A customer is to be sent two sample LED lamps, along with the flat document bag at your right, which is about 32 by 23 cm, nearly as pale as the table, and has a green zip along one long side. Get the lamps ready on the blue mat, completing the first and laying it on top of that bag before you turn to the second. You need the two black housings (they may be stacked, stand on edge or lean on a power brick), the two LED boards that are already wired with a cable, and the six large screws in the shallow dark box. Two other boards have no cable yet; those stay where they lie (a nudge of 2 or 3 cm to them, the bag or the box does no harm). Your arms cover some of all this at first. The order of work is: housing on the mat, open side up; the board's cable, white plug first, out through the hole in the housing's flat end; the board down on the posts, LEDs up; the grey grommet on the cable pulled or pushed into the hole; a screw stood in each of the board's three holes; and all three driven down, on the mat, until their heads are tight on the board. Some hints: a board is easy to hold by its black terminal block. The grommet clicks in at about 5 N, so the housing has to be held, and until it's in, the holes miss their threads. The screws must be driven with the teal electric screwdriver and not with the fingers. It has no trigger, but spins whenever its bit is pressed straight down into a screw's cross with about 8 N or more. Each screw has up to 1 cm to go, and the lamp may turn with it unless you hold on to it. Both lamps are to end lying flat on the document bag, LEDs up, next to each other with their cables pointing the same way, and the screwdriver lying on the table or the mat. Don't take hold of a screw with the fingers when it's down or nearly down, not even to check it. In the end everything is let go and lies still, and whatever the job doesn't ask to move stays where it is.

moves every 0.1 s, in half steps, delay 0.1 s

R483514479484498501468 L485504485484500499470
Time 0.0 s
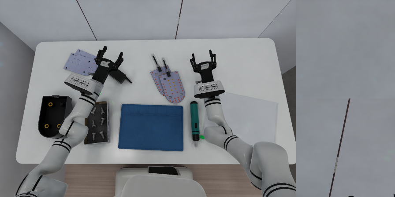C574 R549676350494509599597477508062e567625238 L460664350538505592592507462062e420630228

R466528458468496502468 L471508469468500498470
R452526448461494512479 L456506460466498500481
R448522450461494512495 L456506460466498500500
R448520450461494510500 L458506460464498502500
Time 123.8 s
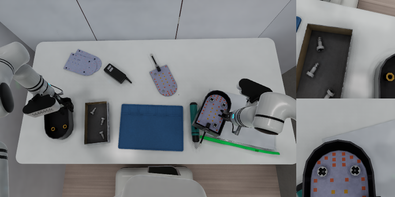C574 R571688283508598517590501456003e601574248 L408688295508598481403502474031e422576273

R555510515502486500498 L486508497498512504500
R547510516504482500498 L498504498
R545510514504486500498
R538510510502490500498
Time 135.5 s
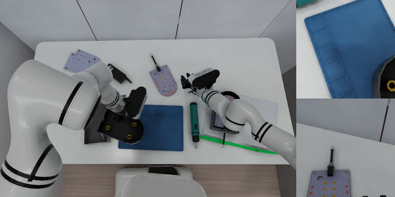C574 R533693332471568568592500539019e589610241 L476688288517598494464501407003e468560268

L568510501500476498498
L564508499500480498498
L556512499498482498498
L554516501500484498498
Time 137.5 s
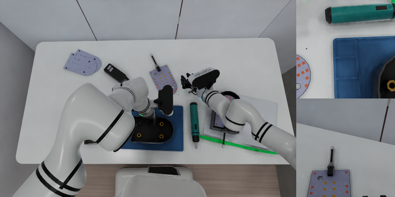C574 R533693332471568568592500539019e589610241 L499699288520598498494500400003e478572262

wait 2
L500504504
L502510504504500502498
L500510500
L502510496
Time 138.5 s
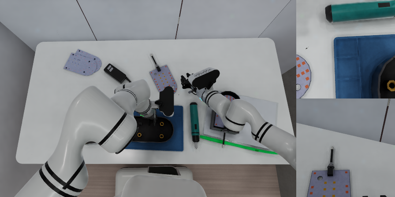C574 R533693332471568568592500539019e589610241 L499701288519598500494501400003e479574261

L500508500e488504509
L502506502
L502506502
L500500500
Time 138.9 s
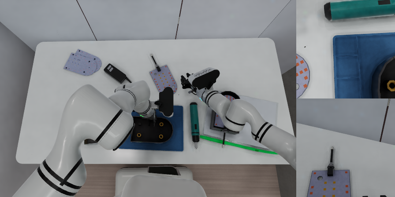C574 R533693332471568568592500539019e589610241 L499702288519598500494501400003e477575263

L500500500
hold
hold
hold
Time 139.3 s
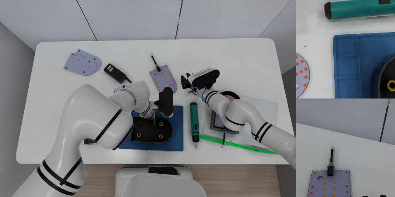C574 R533693332471568568592500539020e589610241 L499703288519598500494501400003e477575263

R500500500500500500511 L500500500500500500524
R500500500500500500511 L502500500500500500524
R500500500500500500507 L500500500500500500517
hold
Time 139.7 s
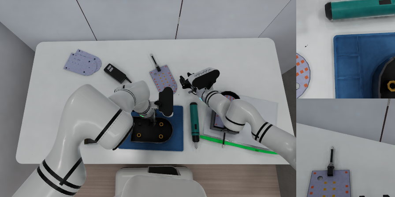C574 R533693332471568568592500539029e589610241 L499702288519598500494501400024e477575263

hold
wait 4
L494476500
L488450499
R475508511498502498500 L468450497499500488500
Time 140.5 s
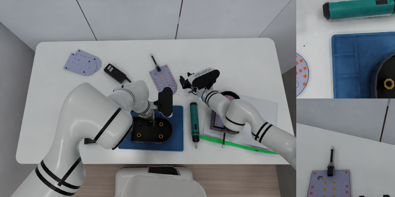C574 R533693332471568568592500539030e588611241 L498700288519598499493501400025e475572264

R449514520 L446464489499500480500
R443510519 L441478487497492484500
R453512518500502500500 L443482487495492480500
R453514522498504500500 L437486485497494476500
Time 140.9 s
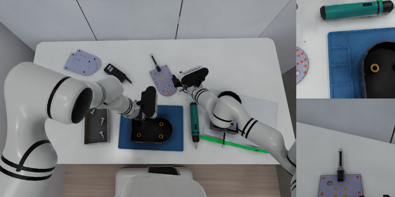C574 R524696335472568567592500538030e581613245 L489693285530595498491501400025e459563271

R447512520 L429490487497492478500
R451512522500502500500 L431490483495492476500
R451516522498504498500 L431488483495494474500
R449514520 L431490483495494478500e406522488
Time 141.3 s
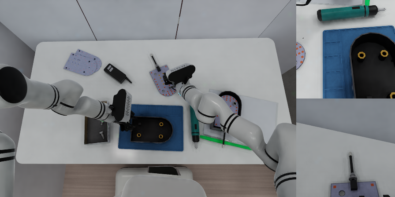C574 R514699339474569567593500537030e571615249 L477690282547588497492501400025e432565275

R465512518 L437492487497496480500e427524485
R483514517 L442494489497498482500
R489512516 L448496490499498484500
R489508512 L458496492501498488500
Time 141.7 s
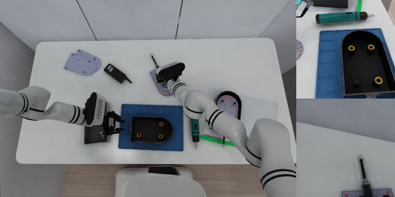C574 R508702342474570567593500536030e561615252 L465688278560580495493500400025e417570272

R492506510 L466496492498498490500
R493508512 L482498497
R495510512 L492502500
R495510512
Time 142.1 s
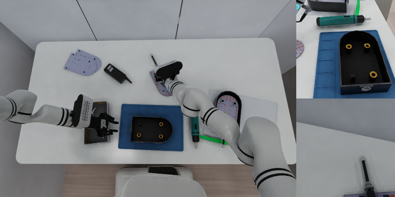C574 R506703344474570567593500536030e555615253 L460687277564577495493500400025e412573270

R497510512
R495510512
R497510512
R498506510
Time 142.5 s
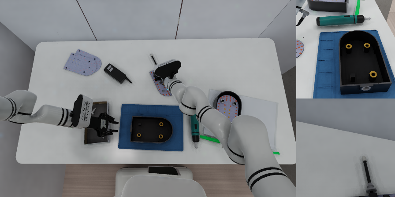C574 R505706346474570567593501535030e549614254 L460687277564577495493500400025e412573270

R502500506
hold
hold
hold
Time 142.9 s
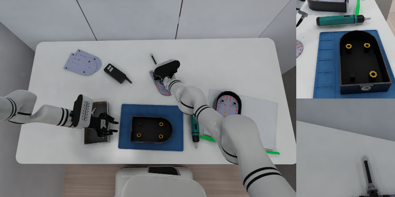C574 R505706347474570567593500536030e546614254 L460688277564577495493500400025e412573270

hold
R500502504500502500488
R500502504500502500488
R498500502500498498492
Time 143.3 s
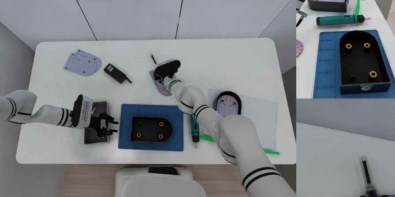C574 R505706347475570567594500535023e545613254 L460688277564577495493500400025e412573270

hold
hold
hold
hold
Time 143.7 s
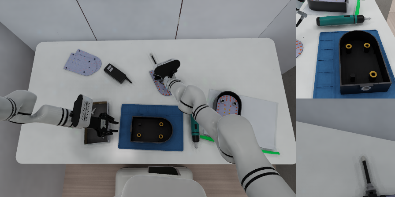C574 R505707347475570567594500535019e544613255 L460688277564577495493500400025e412573270

hold
R498500500500500500482
R500500500500500500482
R500500500500500502488
